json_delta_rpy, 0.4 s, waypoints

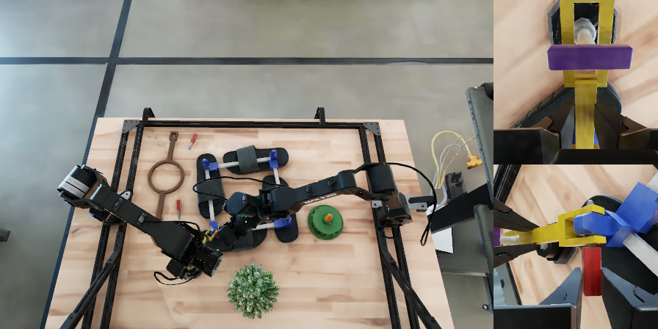R -85 85 87, -30 67 -68, 59 -44 -68, 12. L -125 161 88, 11 -7 -99, 57 82 0, 14. Camera -294 14 1054, 43 0 -90, 1 -100 0

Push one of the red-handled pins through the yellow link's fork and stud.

{"right": {"position": {"x": -0.8, "y": 1.3, "z": 1.4}, "rotation": {"roll": 0.1, "pitch": -0.1, "yaw": 0.4}, "grip": 0.32}, "left": {"position": {"x": 0.5, "y": -0.1, "z": -7.6}, "rotation": {"roll": -3.3, "pitch": -4.9, "yaw": 0.0}, "grip": 0.00}}
